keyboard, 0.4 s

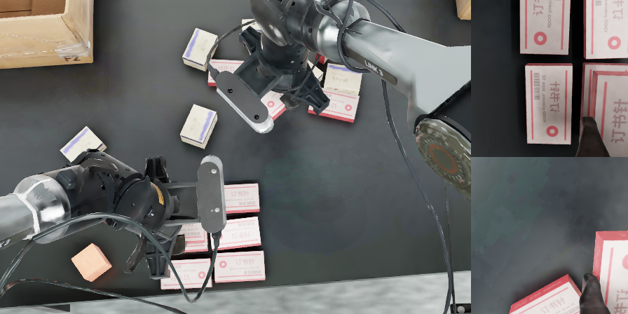R 33 777 343, 0 100 0, -67 0 74, 38. L -107 781 156, 17 99 2, 7 1 -100, 38. Camera 853, -4 95 31, 100 4 0

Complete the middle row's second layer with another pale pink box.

R> x7 L> x8
